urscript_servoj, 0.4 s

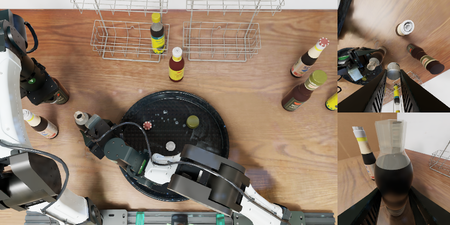R joints 68 131 66 52 17 3, 269 268 97, 63 75 -22, 77 -64 1, 51. L joints 15 102 106 -93 0 -116, 309 338 239, 1 0 -100, 75 67 1, 28. Camera 28 30 896, 34 1 -94, 0 -100 0
servoj([1.1814, 2.2881, 1.1587, 0.9015, 0.2932, 0.0557]) # right
rq_move(114) # right
servoj([0.2591, 1.7873, 1.8440, -1.6222, 0.0055, -2.0202]) # left
rq_move(176) # left

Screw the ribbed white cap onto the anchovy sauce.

servoj([1.1841, 2.3013, 1.1660, 0.9245, 0.2434, 0.0524]) # right
rq_move(229) # right
servoj([0.2651, 1.7937, 1.8555, -1.6259, 0.0124, -2.0297]) # left
rq_move(180) # left
